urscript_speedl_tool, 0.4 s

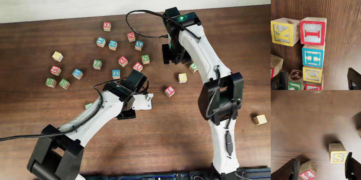R 126 804 405, 1 100 -1, 100 -1 9, 58. L -68 839 234, -3 98 17, 12 18 -98, 70. Camera 902, -3 94 34, 100 4 0

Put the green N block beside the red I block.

speedl(in_tool([0.020, -0.034, 0.001, 0.11, 0.05, -0.65]), a=5) # right
rq_move(107) # right
speedl(in_tool([-0.053, -0.001, -0.028, -0.08, 0.00, -0.70]), a=5) # left
rq_move(160) # left
